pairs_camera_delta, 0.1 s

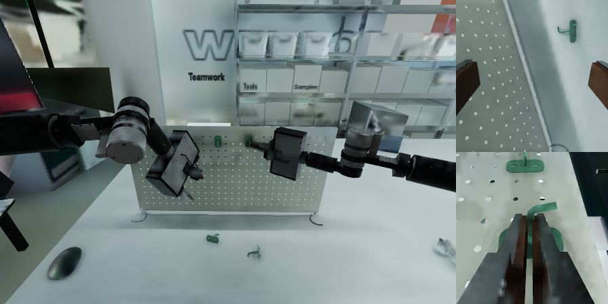R 78 -26 715, -83 -25 50, 1 -90 -43, 3. L -96 100 626, 28 60 75, -31 79 -53, 66. Base. Camera 606, 1 -90 -43

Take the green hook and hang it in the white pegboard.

R: position x=-1 y=+0 z=+1 rotation rx=-0.3 ry=+0.0 rz=-0.1 grip=-3 | L: position x=+0 y=+0 z=+0 grip=-1 | base forward=+0 left=+0 turn_left=+0.0
